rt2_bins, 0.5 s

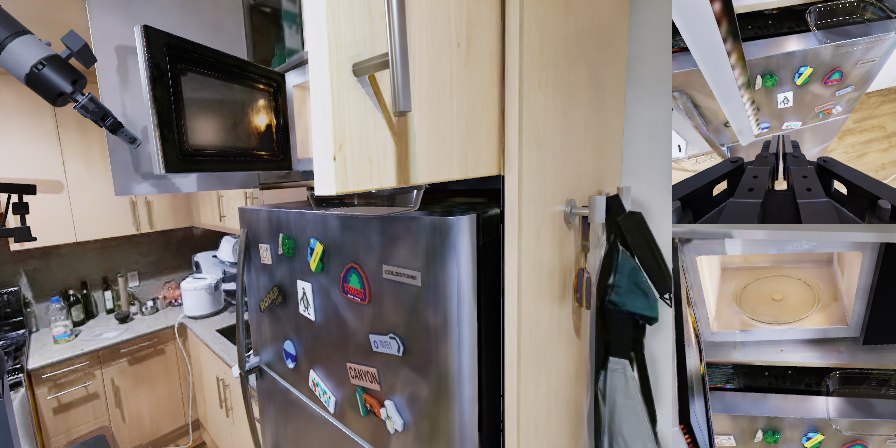R 284 87 98, 66 -23 -71, -33 -94 0, 4. Camera 102 -634 -3, 69 71 -13, 71 -70 -6

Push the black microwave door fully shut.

0 143 140 127 128 127 130 255
